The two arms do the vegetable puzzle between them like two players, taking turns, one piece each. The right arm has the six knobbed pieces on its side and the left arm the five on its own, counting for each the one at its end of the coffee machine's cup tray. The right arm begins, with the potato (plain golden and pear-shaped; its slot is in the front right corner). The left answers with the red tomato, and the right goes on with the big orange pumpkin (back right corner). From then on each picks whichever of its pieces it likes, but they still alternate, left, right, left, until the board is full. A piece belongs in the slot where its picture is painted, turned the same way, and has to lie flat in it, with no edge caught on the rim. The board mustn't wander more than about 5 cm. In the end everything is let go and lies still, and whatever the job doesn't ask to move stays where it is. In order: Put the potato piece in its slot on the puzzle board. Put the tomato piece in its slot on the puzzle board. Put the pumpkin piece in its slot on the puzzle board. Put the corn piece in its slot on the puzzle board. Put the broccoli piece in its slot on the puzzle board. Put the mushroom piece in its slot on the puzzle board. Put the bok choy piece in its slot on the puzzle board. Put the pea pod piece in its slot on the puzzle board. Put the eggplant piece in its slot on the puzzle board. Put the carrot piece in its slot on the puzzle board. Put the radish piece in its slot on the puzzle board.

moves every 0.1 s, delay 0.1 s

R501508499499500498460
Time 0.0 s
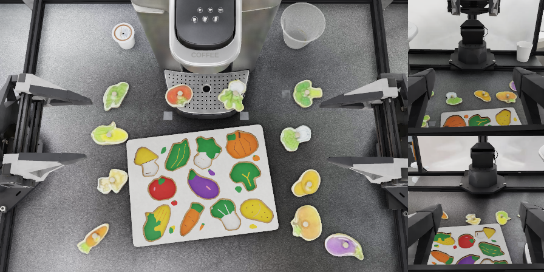C577 R544622283400500498498500600071 L464619284600490500500495400071

R502515497499499496460
R504533494490498487471
R506549491480498478490
R508558489471502469500
R509560489467506463500
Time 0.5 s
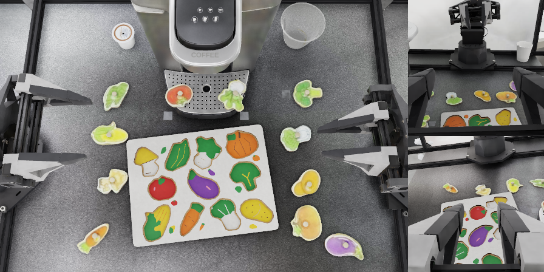C577 R546635281402518496499517598030 L464619284600490500500495400071

R508556489470511461500
R504533493484509473500
R503531493488509472500
R504537495488517466500
R506546493488523458500
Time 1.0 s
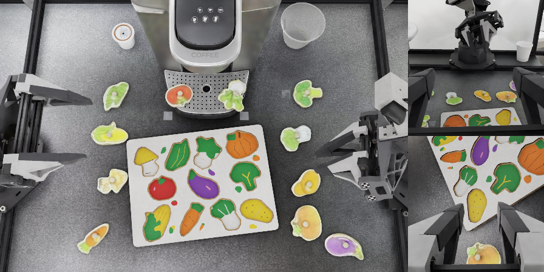C577 R550657278423564496535547581030 L464619284600490500500495400071

R507548490498525457500
R508550492505526457500
R508549493511519464500
R507547495513514472500
R504534496509506485500
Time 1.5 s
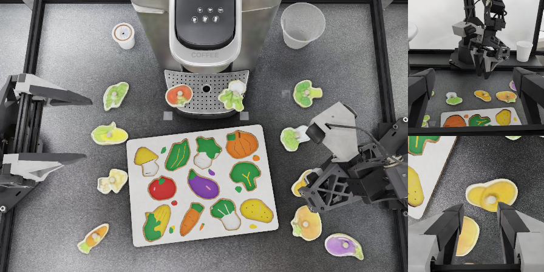C577 R555680276478596517583510555030 L464619284600490500500495400071

R502522498505501494500
R499508499
R499502500
hold
hold
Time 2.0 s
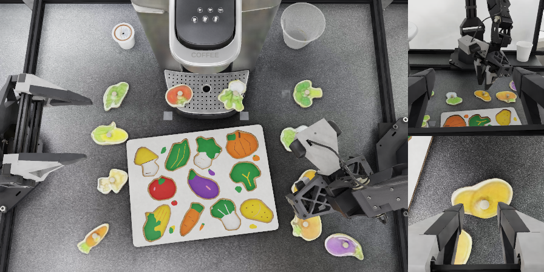C577 R556688275488597523586498552030 L464619284600490500500495400071

R502499500
R501498500
hold
hold
hold
hold
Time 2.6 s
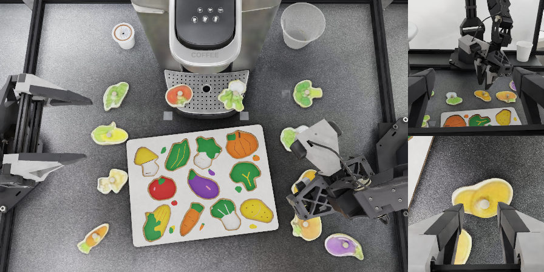C577 R556688275487596523585499552030 L464619284600490500500495400071

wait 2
R502509498
R504517495
R505520496
R504518498
R503514500
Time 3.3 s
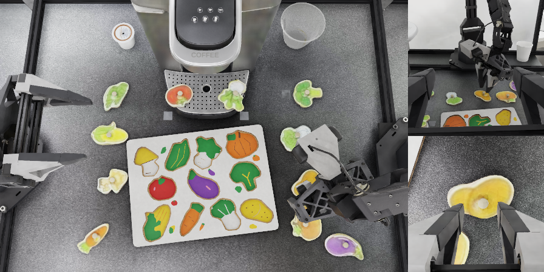C577 R557693274487596524585499552030 L464619284600490500500495400071

R502511500
R502507501
R501504501
R501502500
hold
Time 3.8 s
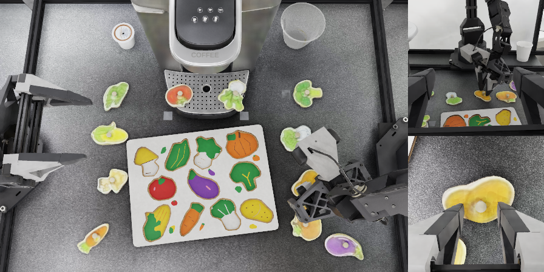C577 R558696274487596524585498553030 L464619284600491500500495400071

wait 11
R500500501500500500470 L500501501500500500460
R500500500500500500470 L501501501500500500460
R500500500500500500484 L502506504501500500470
R500500500500500500491 L503507507500499500490
R499492500500499500491 L506520514502497503500
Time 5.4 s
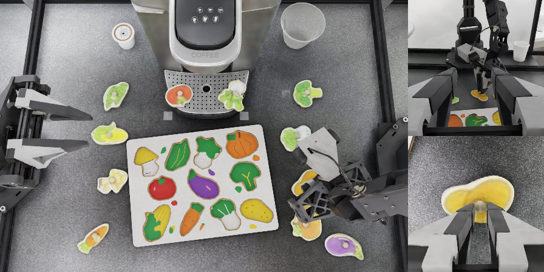C577 R558696274487596524585498553010 L464620284600491499499494400030

R500486500500498500491 L508528518502497506500
R498477499499484501491 L510535523502495509500
R495471498498471502491 L511538524502493512500
R489473495498462503491 L511539523501493514500
R486479493498458503491 L511538523500492515500
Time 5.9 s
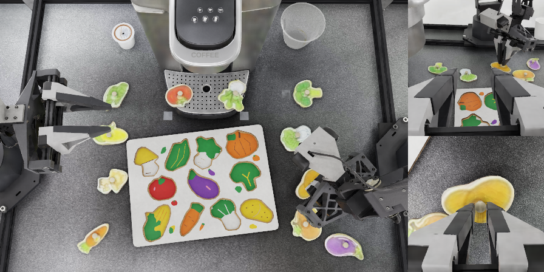C577 R558689273482597518569499573010 L468634292600503506506495400029

R484487491497458502491 L510540526499491516500
R482490489497460502491 L511538526499491517500
R481493489496462502491 L512534527498490516500
R479493488496463502491 L513532526498490516500
R478494488495465502491 L513531526497490515500
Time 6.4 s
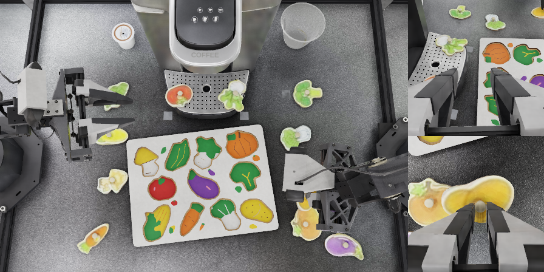C577 R552685268477597497499502600010 L473655303592533519521498402029

R478495488495465502491 L513531526497490514500
R476495488495463501491 L513530527496491513500
R475495487496461501491 L512531527496491512500
R472497486495458500491 L513530527497492510500
R470499485495455500491 L514530526497493508500
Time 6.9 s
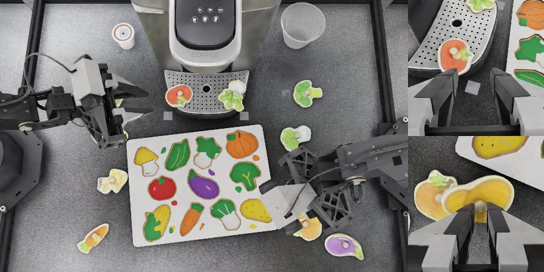C577 R545685262488597479438508578010 L477672313579555527533499405029

R467505488496463500491 L515523523499495504500
R466510492497471500491 L516517520
R472512497497485501491 L515508514
R478510501498495501491 L513501511
R485504502 L509495507
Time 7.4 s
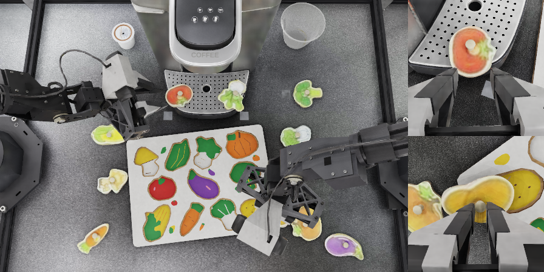C577 R536691259501596473412513546010 L482683318574560529536500407029

R488498501 L506492505
R491495500498500503491 L504491504
R492494500498500503491 L504491504
R491493501499501503491 L503490504
R492493501499501503491 L503490504
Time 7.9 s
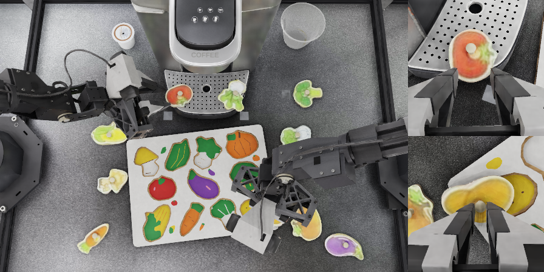C577 R534693259501596473412514545010 L483684319575560529536500407029

R494495500 L503491504
R496496500 L502492503
R497496500 L501495501
R499498500 L500497500
hold
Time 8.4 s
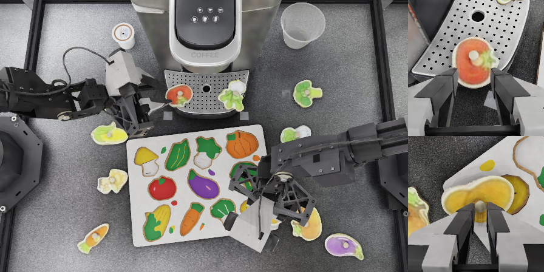C577 R533692259499596472412513546010 L484682320576558529537500407029

hold
hold
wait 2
R497506502500501500491 L507505502
R494511505500502501491 L513511505499501501500
R494511505 L515514507
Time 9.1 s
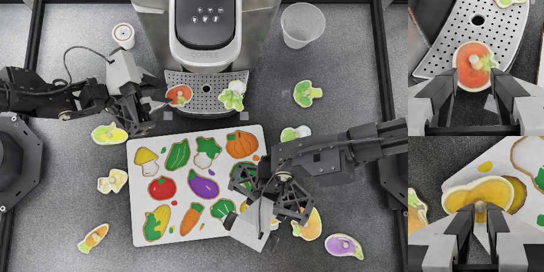C577 R532692259498596472412511546010 L485682320576558529537499407029

R497509504 L514514506
R499506502 L511511505
R501504501 L508509504
R501504501 L504506502
R501503500 L502504502
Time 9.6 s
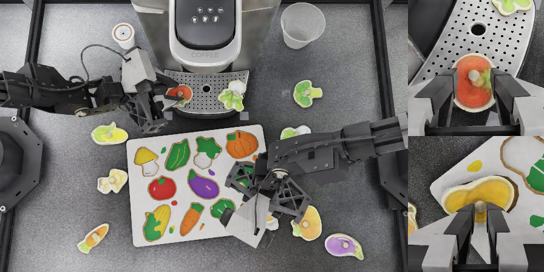C577 R531693261496596472412511547010 L490685322576558529536499407029

R501503500 L501504501
R501503500 L500504501
L499504500
L500504500
R496501504500502500491 L500503501
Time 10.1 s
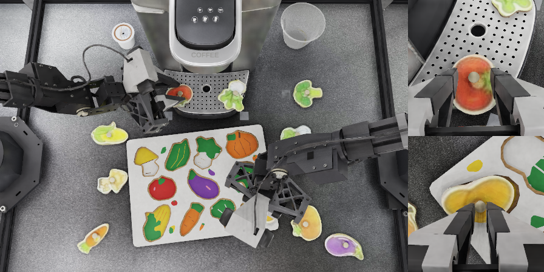C577 R531694261497596472413511547010 L490686323576559529536499407029

R492501508500503500491
R494500507
R497500505
R499500504
R498500503
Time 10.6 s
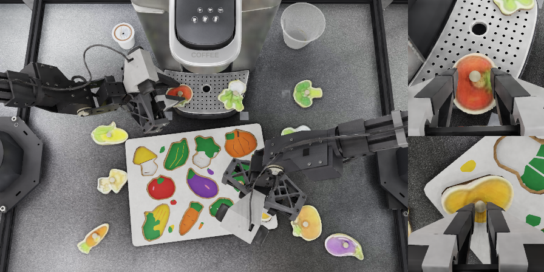C577 R529694262496596472413511549010 L490686323576559529536499407029

R499500503500501500520
R499500504500501500520
R499500503500501500516
hold
R500499497
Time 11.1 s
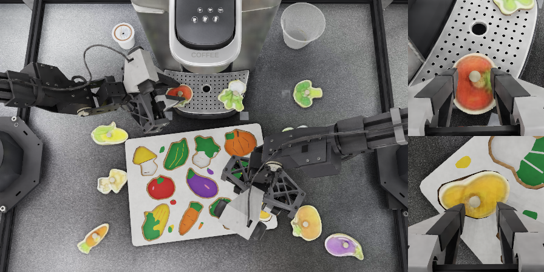C577 R529694263496596472414511550028 L490686323576559529536499407029

hold
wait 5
R500496499 L499500499500499500471
R501493499 L500500499500500500471
R502483499501496500500 L500500499500500500484
R503474499501492501500 L499500498500501500491
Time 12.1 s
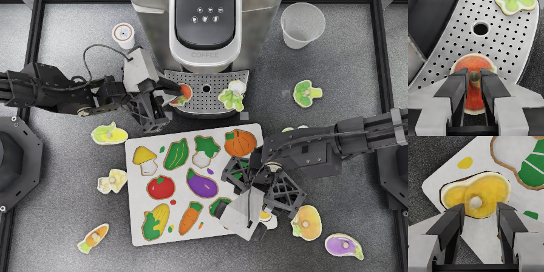C577 R529693263497596472413512548029 L490686323575559529537499407009

R511475494501484503500 L497494498500501500491
R519480491501478504500 L494488497500500500491
R525487488502475504500 L485487493500504500491
R529494488502475503500 L476489490500508500491
R530499489501475503500 L470495489501512501491
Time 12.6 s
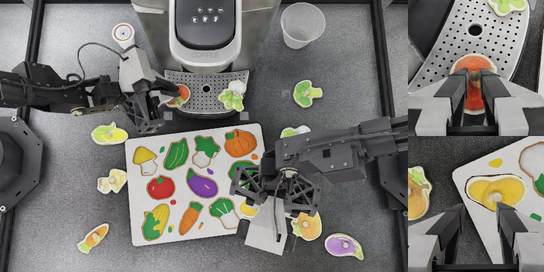C577 R534685260500596473403506523029 L488683321577558526533498406009

R530502490501475502500 L469498489501514501491
R533504488501476502500 L466501485501518501491
R536505487501477502500 L463505482501521501491
R533508489501485501500 L466517483501518501491
R529511491501493500500 L471529485501514501491
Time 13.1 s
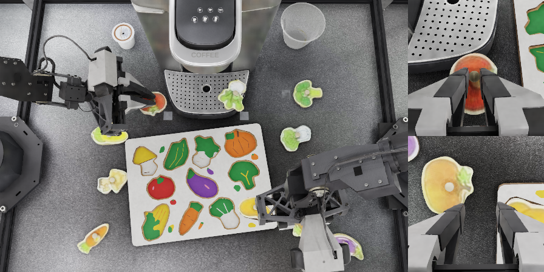C577 R547685254505597475401501486029 L475682316581558508510499401009

R519513497 L481530489499507502491
R513513500 L489525494498502502491
R507509502 L494520497
R505506502 L495519499
R506505502 L495514499
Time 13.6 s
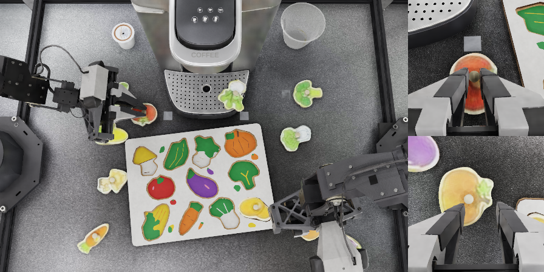C577 R552687252504597475402500482029 L471691313582558500500500400009

R506505502 L495509499
R506505502 L495506499
R505505502 L495504500
R504504501 L495504499499499501520
R503503501 L496503499499499501520
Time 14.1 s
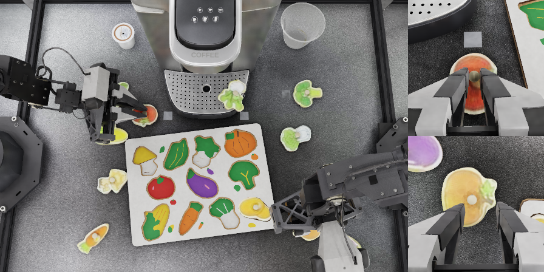C577 R553688252505597475402501482029 L470693313581558500500500400011

L497503498499500501515
L499501499
L499502499
hold
hold
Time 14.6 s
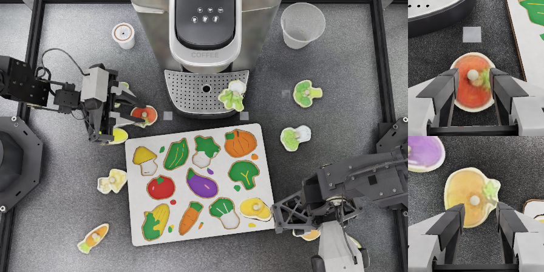C577 R553689252506597476402501482029 L470694313581559500501499400027

L499494500
L500488500
L500484501501498500500
L501483501502496500500
L501487501496486506500
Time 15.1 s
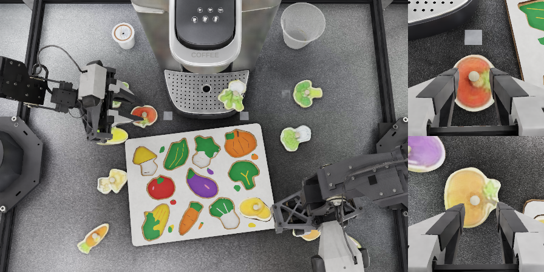C577 R553689252506597476402501482029 L469691313581559501503498400027

L501490499490476513500
L501491499485465516500
L503489502483458516500
L504488502482454515500
L504488500481452514500
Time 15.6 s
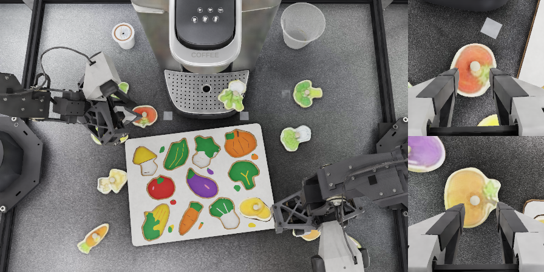C577 R553689252506597476402501482029 L467689313559578521552484416027

L505487501485452514500
L504489501485452514500
L504491499487452515500
L504490499488451515500
L507493498491458514500
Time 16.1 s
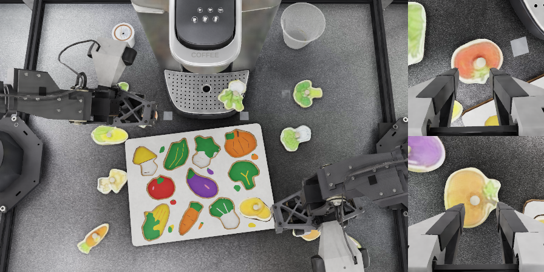C577 R553689252506597476402501482029 L466686314517594530598488484027

L507495498493465513500
L510502499497480507500
L511507500499492503500
L510504501
L508499501
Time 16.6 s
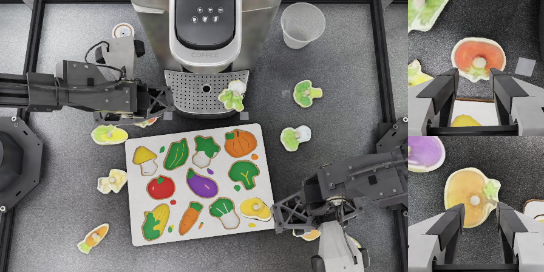C577 R553689252506597476402501482029 L468689313492597523597503522027

L507495501
L507494501
L506494501
L504495500
L503497500
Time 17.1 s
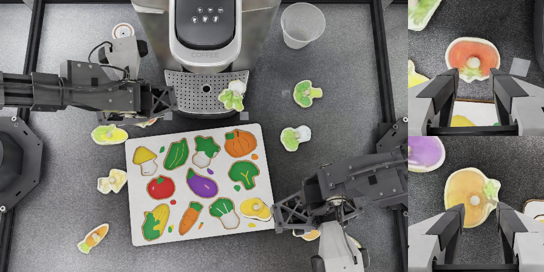C577 R553689252506597476402501482029 L469689313493597524597502523027

L502498500
hold
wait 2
L501507500
L504513501
L501518501
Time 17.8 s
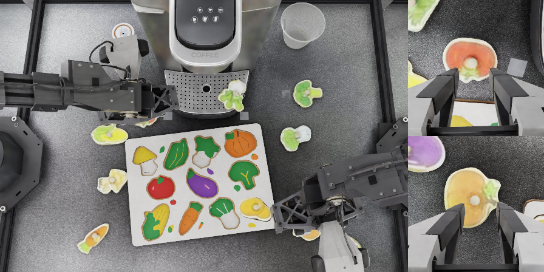C577 R553689252506597476402501482029 L470689314493597524597501523027

L498518499
L495516499
L493515498
L492511498
L493507498
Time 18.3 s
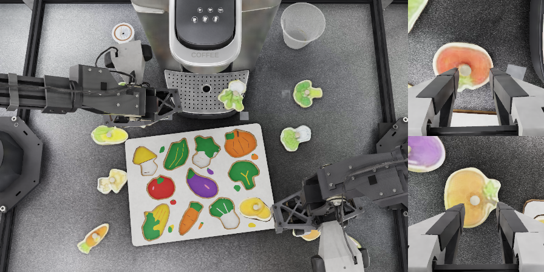C577 R553689252506597476402501482029 L471694314494597525597500523027

L494505498
L493505498
L494505499
L495504498
L495504499
L497503499
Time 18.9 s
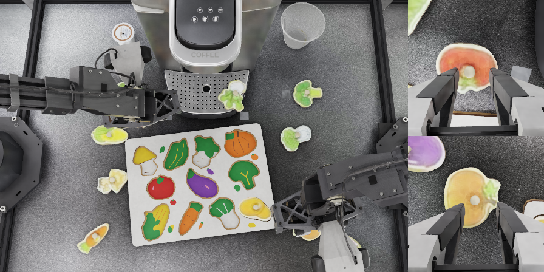C577 R553689252506597476402501482029 L470695314493597525597501522027

hold
hold
hold
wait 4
L500500500500499499472
L500500500500500499472
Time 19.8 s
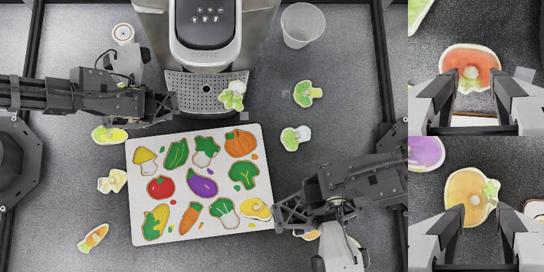C577 R553689252506597476402501482029 L469696313493597524597502523021

L500500500500500500485
L501499501500500500491
L500500500500500500491
L501499500500500500491
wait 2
L501492500500501499491
L501485500
L500472496499516499491
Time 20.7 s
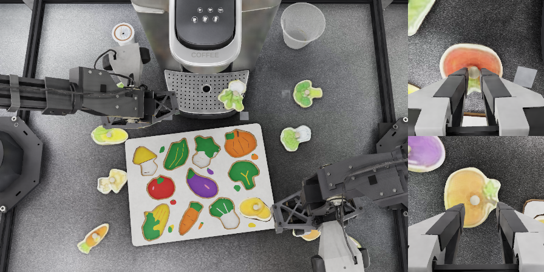C577 R553689252506597476402501482029 L469695313493597524597502523010

L499462493499530499491
L494467480499541498491
L487479469498547498491
L486490463497550499491
L487496465497550499491
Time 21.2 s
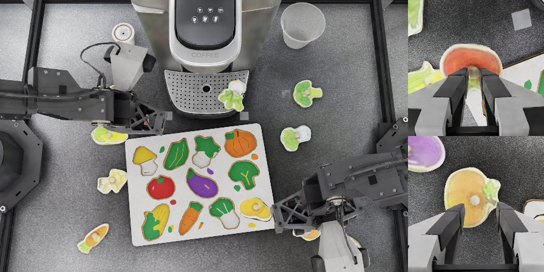C577 R553689252506597476402501482029 L465684304508598520591501459010

L486499467498550500491
L487499468498550500491
L488499468498550500491
L488500468498549501491
L488500469498549501491
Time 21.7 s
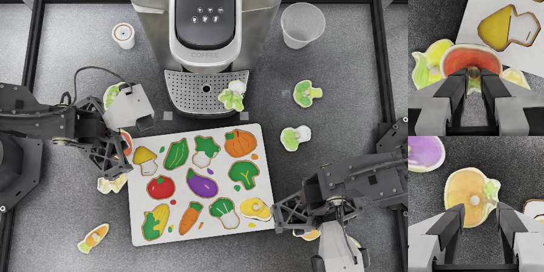C577 R553689252506597476402501482029 L460683292517598507539500408010

L487500469498550502491
L490501467498550502491
L493501465499549502491
L509501474500549502491
L523501483500550503491
